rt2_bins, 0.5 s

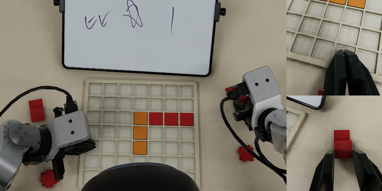R 333 -213 19, 65 23 -72, 33 -94 0, 24. L 260 79 14, 13 -70 -70, -98 -18 -1, 2. Camera -4 7 864, 39 -3 -92, -4 -100 2

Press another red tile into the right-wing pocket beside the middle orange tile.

0 118 156 138 126 146 183 214 128 128 128 128 128 128 248
